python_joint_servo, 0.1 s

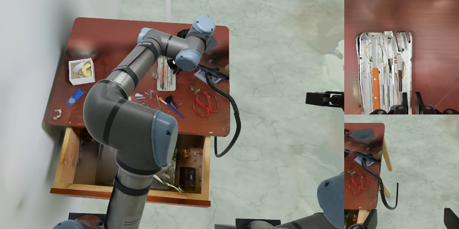R joints -73 -53 -111 -78 82 15, 368 -371 425, 49 0 -87, -1 -100 -1, 88. L joints -109 -137 -67 -72 106 -21, 682 10 19, -1 30 -95, 1 -95 -30, 14. Camera 74 8 1012, 37 1 -93, 3 -100 0
right.servo_j([-1.274, -0.921, -1.933, -1.368, 1.432, 0.268])
right.gripper.move(0.088)
left.servo_j([-1.900, -2.398, -1.169, -1.255, 1.852, -0.366])
left.gripper.move(0.014)

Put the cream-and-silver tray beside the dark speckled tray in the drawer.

left.servo_j([-1.900, -2.399, -1.170, -1.254, 1.855, -0.366])
left.gripper.move(0.012)
